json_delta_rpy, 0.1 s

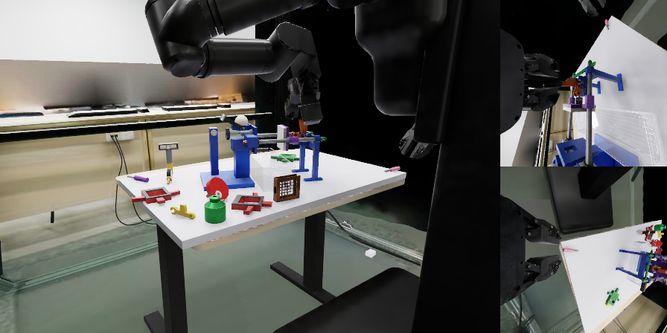R 170 -377 62, 25 50 -83, 96 -25 13, 27. L 342 -29 203, 61 -55 -57, 57 80 -16, 26. Camera -407 690 313, 79 -55 -26, -57 -82 0

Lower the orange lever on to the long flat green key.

{"right": {"grip": 0.35}, "left": {"position": {"x": -4.1, "y": -10.1, "z": -1.1}, "rotation": {"roll": 2.5, "pitch": -2.0, "yaw": -2.5}, "grip": 0.33}}
